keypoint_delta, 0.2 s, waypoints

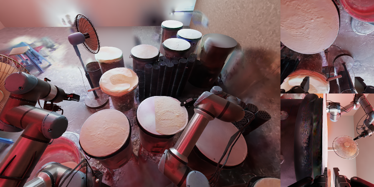R 364 874 643, -99 0 -17, 0 -100 0, 14. L -404 540 436, -2 88 48, -100 -2 -1, 87. Camera 1703, -1 75 67, 100 1 0

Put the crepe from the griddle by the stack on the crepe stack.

R501495500500486500500514500
